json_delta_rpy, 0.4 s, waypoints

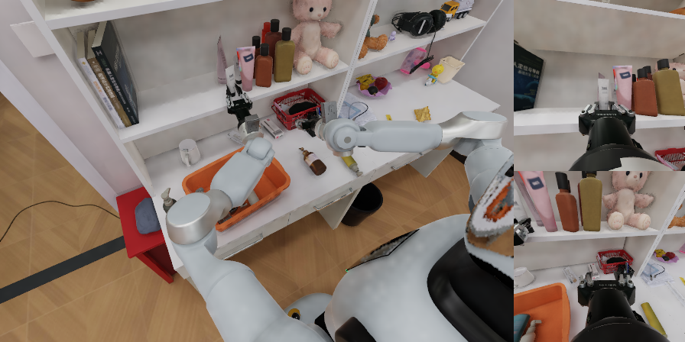R 611 -318 268, 81 -30 -50, -33 -94 4, 65. L 802 -106 387, 95 -21 24, -22 -98 1, 29. Camera 86 246 895, 51 -33 -79, -55 -84 0

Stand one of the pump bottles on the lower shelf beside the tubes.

{"right": {"position": {"x": 0.0, "y": 0.2, "z": 0.0}, "rotation": {"roll": -0.1, "pitch": 0.0, "yaw": 0.0}, "grip": 0.65}, "left": {"position": {"x": -45.8, "y": 10.4, "z": 3.5}, "rotation": {"roll": 0.1, "pitch": 0.2, "yaw": 0.2}, "grip": 0.44}}
